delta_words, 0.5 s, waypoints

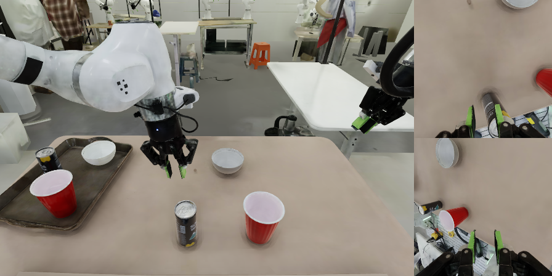R 414 317 543, -53 84 -9, 83 54 13, 30. L -74 400 449, 14 99 -2, 98 -15 -13, 28. Camera 569, 0 55 83, 100 -1 0

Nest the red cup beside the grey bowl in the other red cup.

R right 0 tipaway 0 open 1 L right 165 down 35 near 51 tipnear 1 cw 3 tipright 3 open 1
